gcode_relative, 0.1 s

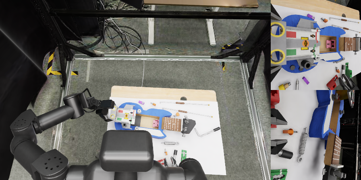R 85 -255 41, 84 19 -51, 23 -97 0, 33. L 355 109 170, -7 -61 -79, -99 11 0, 88. Camera 59 -16 1364, 36 -1 -93, 3 -100 2

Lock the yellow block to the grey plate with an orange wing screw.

T1 G91 G1 X3.4 Y1.2 Z-3.5 A0.0 B0.0 C0.0 S24.2
T2 G91 G1 X0.0 Y0.0 Z0.0 A0.0 B0.0 C0.0 S46.9
